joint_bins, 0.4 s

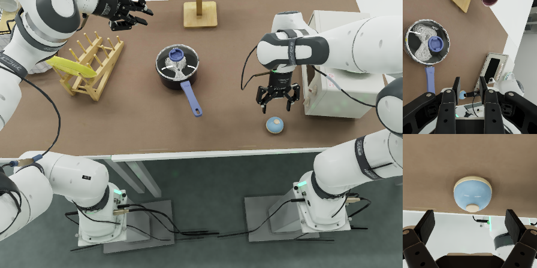R joints 14 -12 9 -148 13 108 11, 252 -257 70, -50 -1 -87, 6 -100 -3, 88. L joints -19 -39 -3 -138 -45 127 -23, 420 167 381, 31 -66 -69, 29 -62 73, 32. Camera -234 23 988, 41 0 -91, -4 -100 -2

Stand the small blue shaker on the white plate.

128 130 128 129 128 128 129 254 128 128 128 128 128 128 128 92
